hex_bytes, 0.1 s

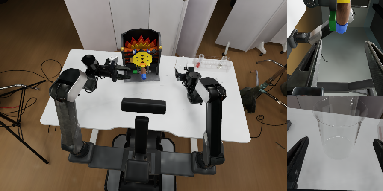R 261 820 664, -9 24 97, 100 0 9, 91. L -73 646 499, 99 -3 -14, -2 -100 4, 60. Camera 902, 1 87 50, 100 -1 0

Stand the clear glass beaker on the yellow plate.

8007DE8588008008000738008008008008008005D9
